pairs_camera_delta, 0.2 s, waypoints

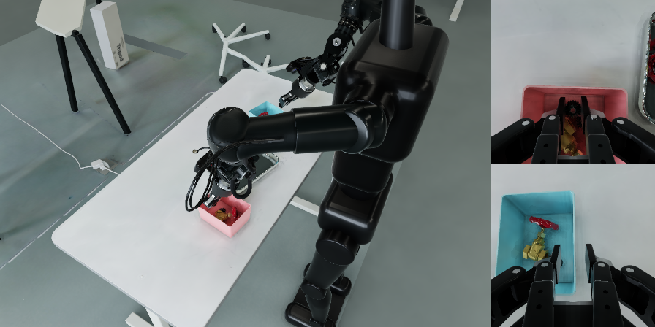R 153 -238 1451, -41 31 86, 76 -41 51, 29. L -103 120 1164, -32 47 82, 60 -57 56, 20. Camera 956, -2 -71 -70

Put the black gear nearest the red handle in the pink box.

R: position x=+0 y=+0 z=+0 grip=-1 | L: position x=+2 y=+8 z=+6 rotation rx=-0.1 ry=+0.1 rz=+0.0 grip=+13
